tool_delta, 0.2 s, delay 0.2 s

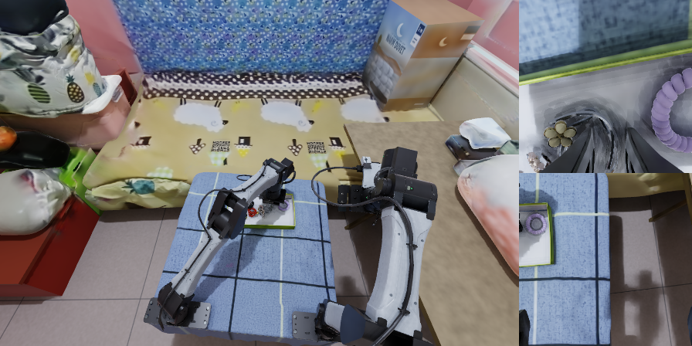R 289 542 344, 5 87 49, 100 -1 -8, 98. L 71 851 516, 0 100 1, 98 0 -22, 22. Camera 869, 2 78 63, 100 -2 0

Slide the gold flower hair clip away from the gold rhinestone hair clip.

R500500500 L499503502500499499499
